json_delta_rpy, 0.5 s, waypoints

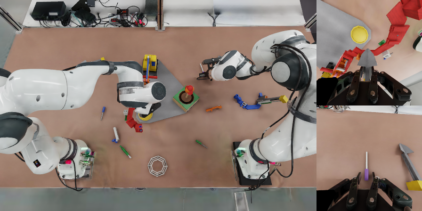R 536 -312 20, 49 10 -87, 19 -98 0, 38. L 278 165 187, 26 40 -88, -63 76 16, 26. Camera -83 20 1058, 34 0 -94, 0 -100 0

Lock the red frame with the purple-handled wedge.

{"right": {"position": {"x": 0.0, "y": 0.1, "z": 0.0}}, "left": {"position": {"x": -1.1, "y": 2.4, "z": 0.0}, "rotation": {"roll": 0.2, "pitch": 0.1, "yaw": 0.0}, "grip": 0.00}}
